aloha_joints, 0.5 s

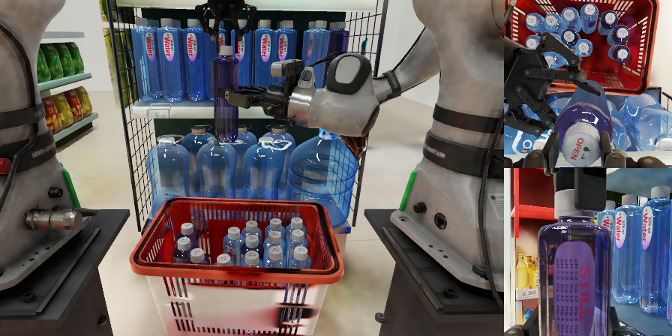R joints 117 -79 -118 -150 117 142 137, 378 38 604, 47 88 9, 88 -48 1, 58. L joints -7 -12 -30 -134 -7 124 147, 379 37 704, 1 0 -100, 0 100 0, 40. Camera -424 -1 735, 92 -3 -39, -3 -100 1
[-0.126, -0.212, -0.517, -2.342, -0.119, 2.161, 2.561, 0.45, 2.049, -1.380, -2.052, -2.619, 2.048, 2.470, 2.389, 0.65]

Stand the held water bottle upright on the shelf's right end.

[-0.132, -0.254, -0.502, -2.310, -0.134, 2.082, 2.571, 0.80, 1.963, -1.344, -2.053, -2.677, 2.066, 2.425, 2.380, 0.19]
